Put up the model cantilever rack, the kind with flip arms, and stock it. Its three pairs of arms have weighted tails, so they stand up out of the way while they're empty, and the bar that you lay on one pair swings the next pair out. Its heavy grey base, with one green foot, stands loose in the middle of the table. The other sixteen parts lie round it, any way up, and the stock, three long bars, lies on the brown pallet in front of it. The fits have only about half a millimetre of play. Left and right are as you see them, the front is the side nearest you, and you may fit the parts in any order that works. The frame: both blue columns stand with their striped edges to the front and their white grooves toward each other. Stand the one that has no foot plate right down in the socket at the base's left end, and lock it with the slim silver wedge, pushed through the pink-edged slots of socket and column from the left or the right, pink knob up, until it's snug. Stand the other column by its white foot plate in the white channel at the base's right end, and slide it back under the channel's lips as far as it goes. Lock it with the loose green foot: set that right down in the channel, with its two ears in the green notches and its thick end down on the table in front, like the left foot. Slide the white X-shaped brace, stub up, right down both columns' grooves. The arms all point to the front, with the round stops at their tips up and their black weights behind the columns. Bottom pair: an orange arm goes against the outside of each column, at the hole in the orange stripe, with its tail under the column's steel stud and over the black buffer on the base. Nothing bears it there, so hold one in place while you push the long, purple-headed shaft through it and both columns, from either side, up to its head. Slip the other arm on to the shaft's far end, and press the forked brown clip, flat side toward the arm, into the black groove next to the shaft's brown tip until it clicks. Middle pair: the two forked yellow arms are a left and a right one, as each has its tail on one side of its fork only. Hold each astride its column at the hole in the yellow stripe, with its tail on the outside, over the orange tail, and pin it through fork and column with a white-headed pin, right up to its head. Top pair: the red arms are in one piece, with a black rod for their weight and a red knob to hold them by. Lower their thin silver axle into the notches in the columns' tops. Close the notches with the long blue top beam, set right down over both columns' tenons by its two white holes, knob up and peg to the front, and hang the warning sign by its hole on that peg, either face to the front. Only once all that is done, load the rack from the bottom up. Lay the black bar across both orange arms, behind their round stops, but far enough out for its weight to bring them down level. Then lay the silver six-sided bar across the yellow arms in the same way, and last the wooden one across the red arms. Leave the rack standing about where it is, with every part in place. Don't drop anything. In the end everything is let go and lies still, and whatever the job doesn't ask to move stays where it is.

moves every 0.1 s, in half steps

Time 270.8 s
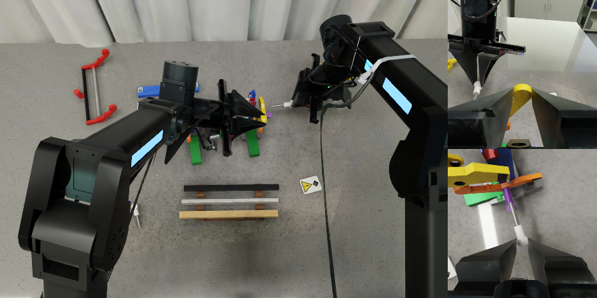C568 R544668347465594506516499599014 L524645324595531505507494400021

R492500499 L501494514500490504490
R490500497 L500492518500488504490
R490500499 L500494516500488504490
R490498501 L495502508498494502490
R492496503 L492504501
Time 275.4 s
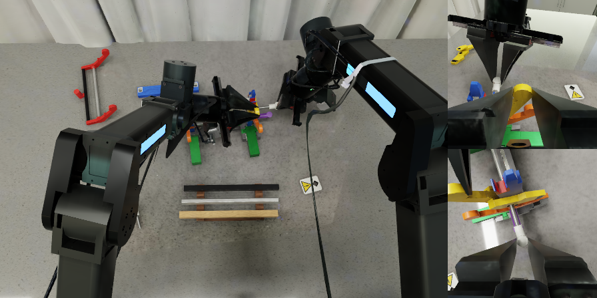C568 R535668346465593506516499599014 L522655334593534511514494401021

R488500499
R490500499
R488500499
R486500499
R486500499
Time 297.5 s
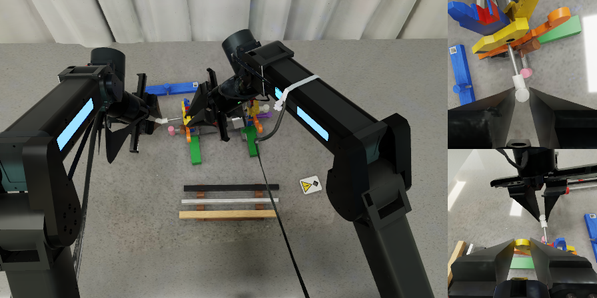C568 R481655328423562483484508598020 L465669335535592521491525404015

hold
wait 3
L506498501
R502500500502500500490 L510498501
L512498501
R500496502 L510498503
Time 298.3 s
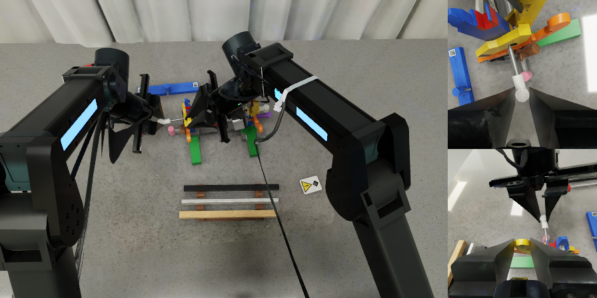C568 R482656328424562482484509598020 L466670335534592520491525404015

R498492504 L510498503
R498492502 L512496503
R500494502 L514496503
L514496505
L512496505
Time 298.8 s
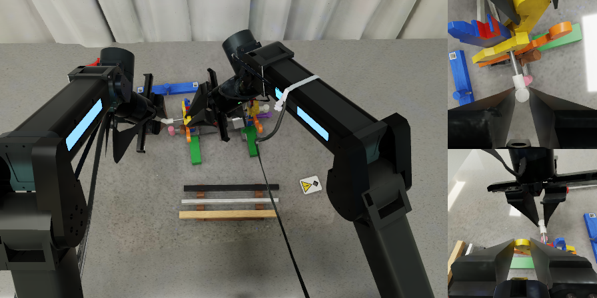C568 R481655328423562483484508598020 L468670335534592520491525404015

L514496503
L514498503
L514498503
L510498503
L504498502
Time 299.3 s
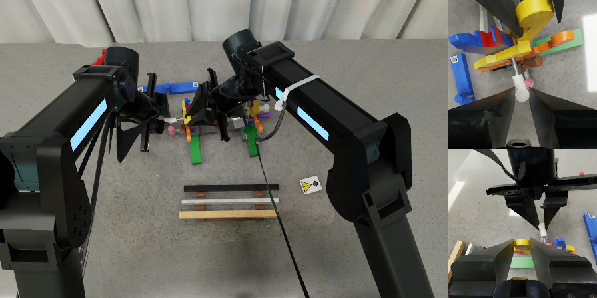C568 R481655328423562483484508598020 L470669335533592521491525404015

L504498502
L506498503
L504500500
hold
hold
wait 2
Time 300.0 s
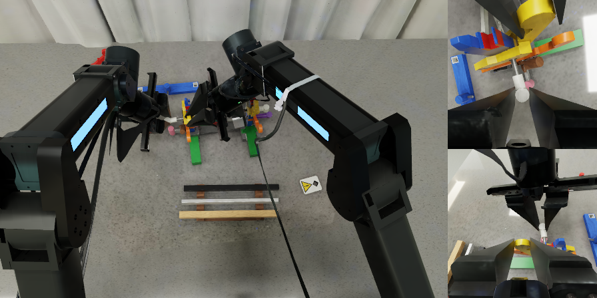C568 R481655328423562483484507598020 L470669335533592521491525404015

R500500500
R500500500500500500514 L504500500
R500500500500500500513 L508500503
R500500500500500500510 L510500503
L508500503
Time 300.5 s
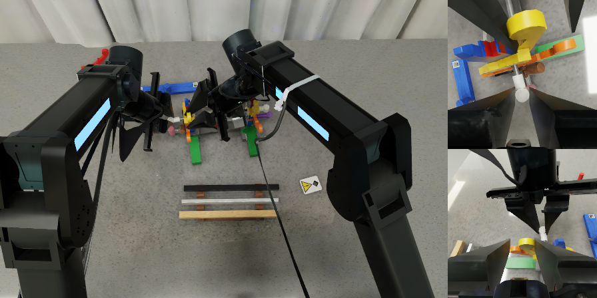C568 R481655328423562483484507598032 L472669336534592520491525404015

L506500503
L506500503
L508500503
L508500503
L508500503
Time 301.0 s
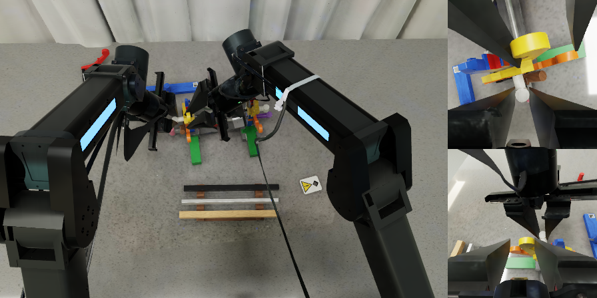C568 R481655328423562483484507598032 L474669336535592520491525404015

L508500503
L506500503
L504500502
L504500500
L504500500
L504500500
L504500500
L504500500
L504500500
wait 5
L502500500
L500500500
L500500500500500500514
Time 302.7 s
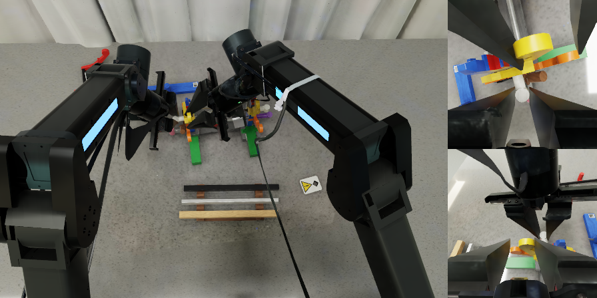C568 R481655328423562483484507598032 L475669336534592521491525404016

L500500500500500500514
L498500500500500500511
L482502498
L482502498
L486504497
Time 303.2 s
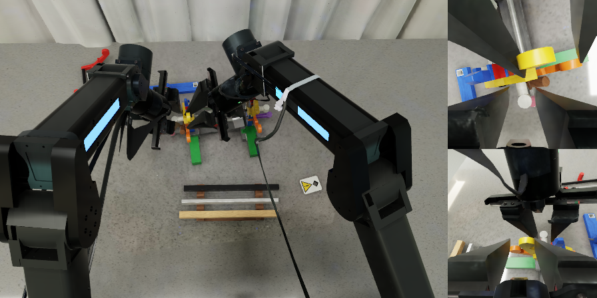C568 R481655328423562483484507598032 L476669336535591521491526404028

L490502497
L494502499
L494502499
hold
hold
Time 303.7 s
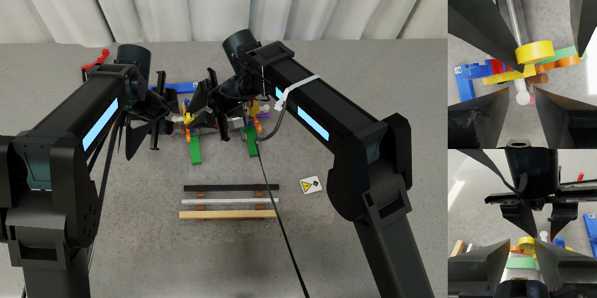C568 R481655328423562483484507598032 L475669336534592521491525404028

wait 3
R500482502
R500466502
R506464484500502498500
R511472469500506498500
R519476468507506495500
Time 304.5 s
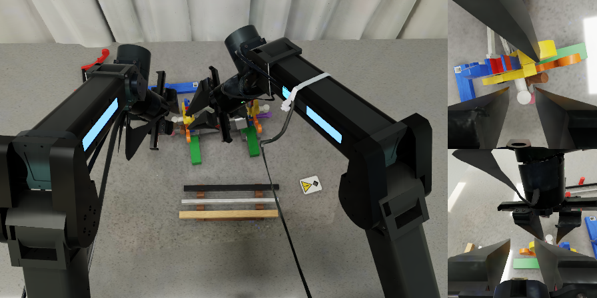C568 R483649325423562483485508599032 L475669336534592521491525404028

R526480476511506493500
R548498483513500489506 L496486496
R565514488515496489506 L493472493
R557518495513496491500 L493470493
R559520498511494491506 L488470499502500502500
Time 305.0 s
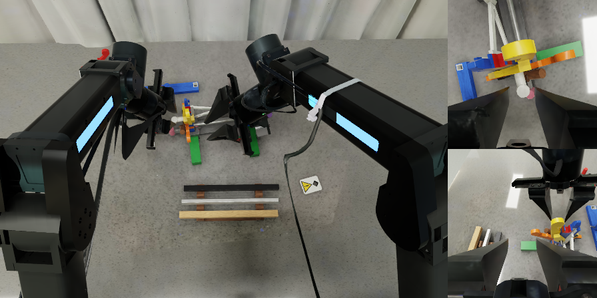C568 R494648319427568488484501599038 L474666335534592520491524403028

R563524494511490489505 L484474498502502504500
R573530489509490489500 L480474500503502506500
R551522493507494491500 L488476503504502504500
R549520493507494491505 L481484508505504509500
R557526490507492491505 L469488511507506515500
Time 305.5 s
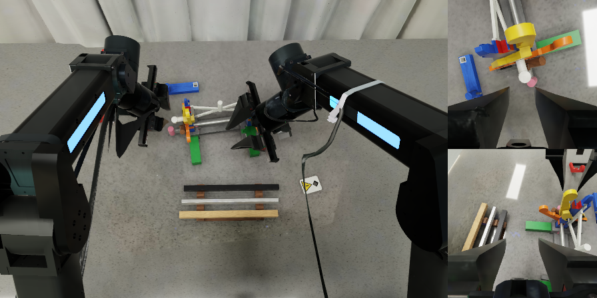C568 R505653317431572487478497598044 L470663336530593520488525404028

R576534487507492489500 L458492514506508519500
R553524493505496492500 L473494509505506513500
R551522493505496492505 L471502509505506515500
R555526487505494492505 L460506514504508518500
R574534487505494488500 L448506521506510525500
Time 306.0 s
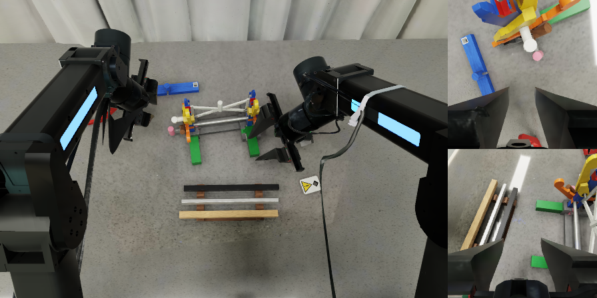C568 R520660314436575486474496596050 L460663340518595524479527406028

R553524493505496490500 L465504513504508518500
R549524491503496490500 L467506511504508518500
R556528485503496492500 L462508516506508521500
R572536485503498488500 L450508523508510525500
R553524493503498490500 L464504519506506517500
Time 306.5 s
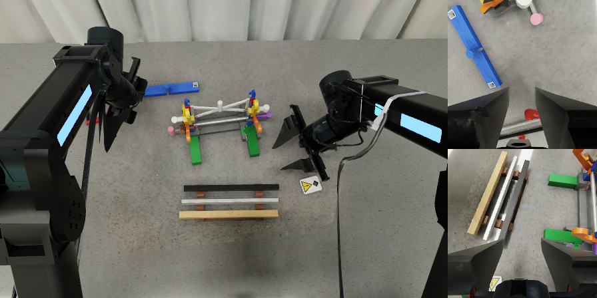C568 R532666311440579485472497596051 L452665342505596526469526409028

R549524495503498490500 L466504519506508517500
R555532487503498492500 L460508522506510521500
R572540483501500488500 L449510527508510525500
R551528491501498490500 L464506519506506517500
R547530491501498490500 L466504521506506519500
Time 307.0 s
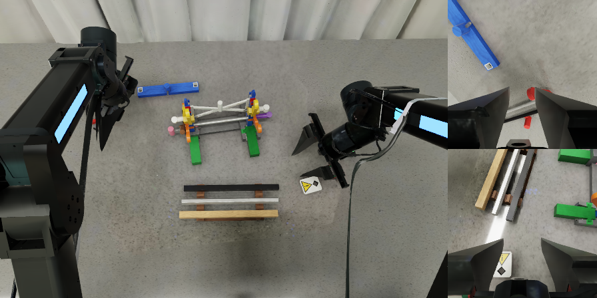C568 R544672308444582487472496596051 L442667346492595529459524412028

R554538483499500490500 L459506524508510523500
R568546479497502488500 L449510527510510525500
R566544480499502490500 L437512532511512529500
R558542480499502492500 L430516533511514533500
R540532484499500494500 L451514525507510527500
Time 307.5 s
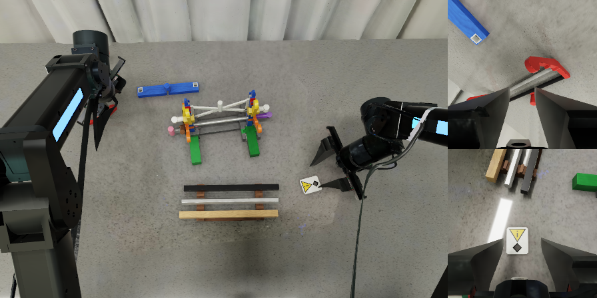C568 R556680304448584487474498597051 L430670352478591536448520417028

R521518492499500494500 L451512527507510527500
R506508497 L445516533509512529500
R504506496 L451510527510510525500
R505506494 L447508529509510527500
R505506494 L444512535511512529500
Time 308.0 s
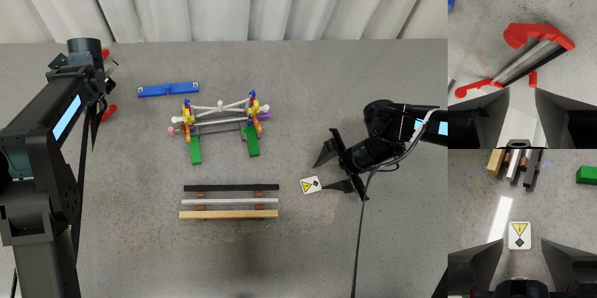C568 R558682304449585487474499597051 L418674358462582543436511424028

R502504496 L453514528510510523500
L457508526508508521500
L463506529508508521500
L465510525508508519500
L468508521508506517500
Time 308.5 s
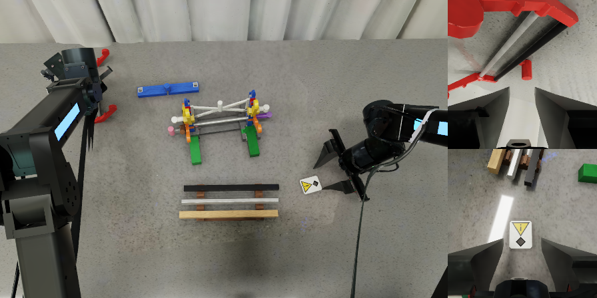C568 R559682304450586487474499596051 L408678362453573549430503428028

L480498516507504511500
L488502515505504507500
L488502515505504507500
L487504513505502507500
L487504513505502507500
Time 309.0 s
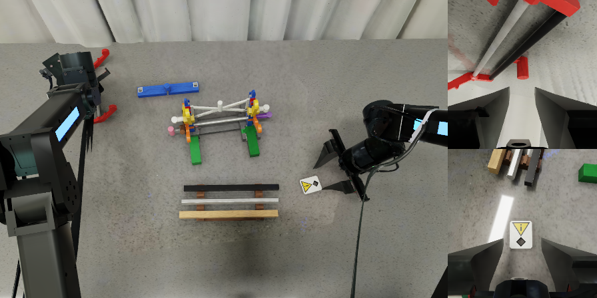C568 R559682304450586487474499596051 L405680364451570551428501430028

L489502513505502507500
L489502513505502507500
L491502511506502505500
L495498510
L497496508
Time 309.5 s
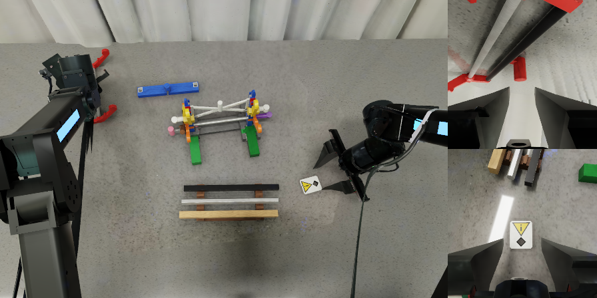C568 R559682304450586487474499596051 L403682365449568553427499431028

L499496508
L499496506
L499496506
L501496506
L502498504
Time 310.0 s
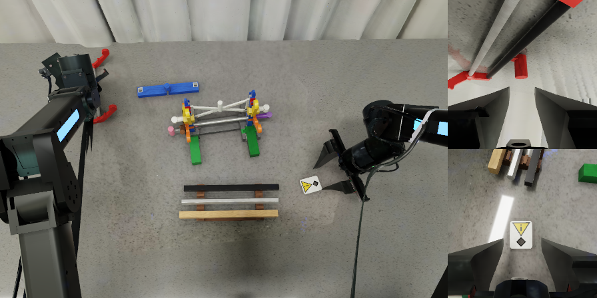C568 R559682304450586487474499597051 L402681366449567554427499431028

hold
hold
hold
hold
L500514504
L497524506
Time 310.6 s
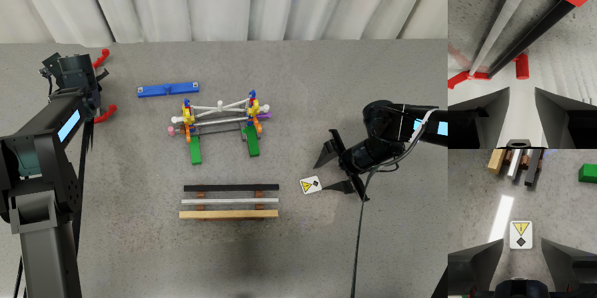C568 R559682304450586487474499597051 L402682366449566554427500431028

L498522504
L495516506
L493510507
L494514503
L496514502
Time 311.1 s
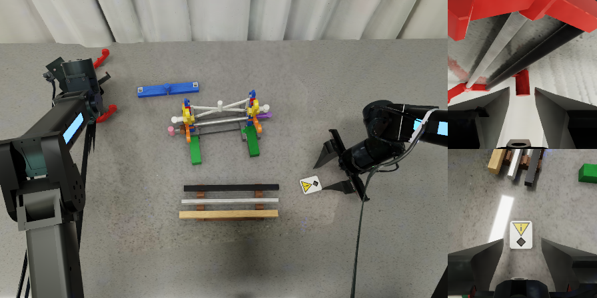C568 R559682304450586487474500597051 L401687367449567554427500431028

L496512504
L495512506
L496510504
L498506502500500500473
L500502502500502500473
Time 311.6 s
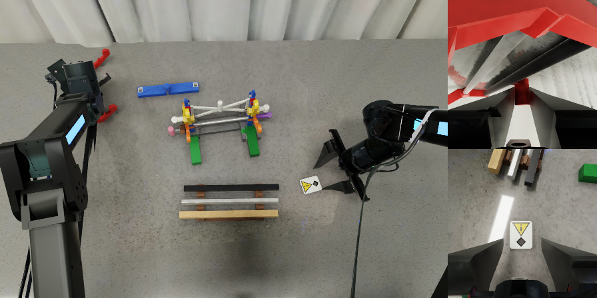C568 R559682304450586487474500597051 L401689368449567554428500431016

L500500500498502500486
L500504498498502500486
L500504498498502500486
hold
L500504498
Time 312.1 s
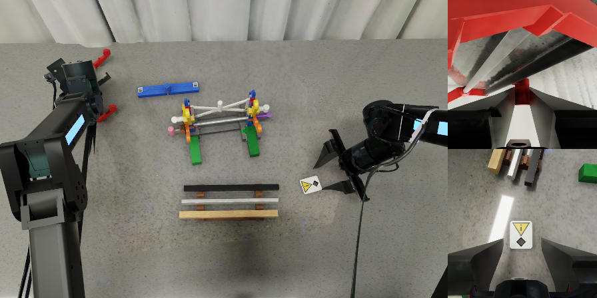C568 R559682304450586487474500597051 L401689368449566555427500432015

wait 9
L504484498
L508466501500504500490
L530446497500514500490
L550428499502524500490
L572412507508532499490
